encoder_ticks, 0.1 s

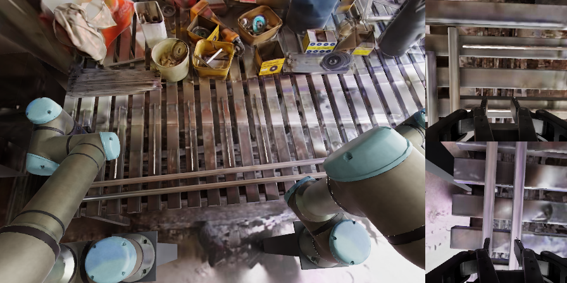R joints 30 -97 139 -132 -91 25, 281 -556 73, -1 0 -100, 100 10 -1, 40. L joints 92 -94 132 -129 -91 91, 370 473 95, 0 0 -100, 100 3 0, 39. Camera 13 50 976, 39 -3 -92, -7 -100 0
2391,944,3629,545,1014,2335,40,3094,981,3555,584,1017,3082,39

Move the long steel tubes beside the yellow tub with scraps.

2334,919,3662,536,1016,2317,39,3094,981,3555,584,1017,3082,39
